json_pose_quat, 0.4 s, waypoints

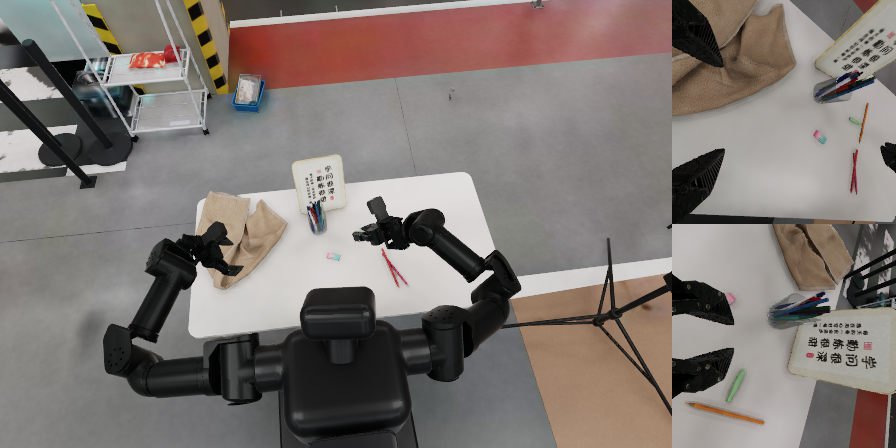R 502 -117 152, 49 41 -77, 48 -86 -15, 31. L 445 312 169, 22 -53 -82, -93 -38 0, 95. Camera -156 10 1437, 48 -3 -88, -11 -99 -2
{"right": {"position": [0.502, -0.117, 0.152], "rotation": [0.151, -0.917, -0.215, -0.301], "gripper": 0.031}, "left": {"position": [0.445, 0.312, 0.169], "rotation": [0.167, 0.791, -0.532, 0.251], "gripper": 0.095}}

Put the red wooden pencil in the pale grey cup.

{"right": {"position": [0.464, -0.194, 0.142], "rotation": [0.050, -0.982, -0.155, -0.094], "gripper": 0.032}}
